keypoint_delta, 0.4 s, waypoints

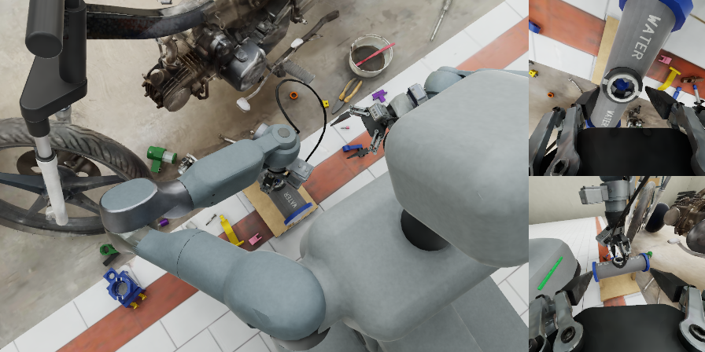R 200 1077 373, -86 35 -37, -39 2 92, 101. L 30 1193 299, -1 100 0, -53 -1 -85, 78. Camera 1376, 0 97 25, 100 0 0

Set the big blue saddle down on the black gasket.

R500500500502500496498500504 L479470490498500494506500506
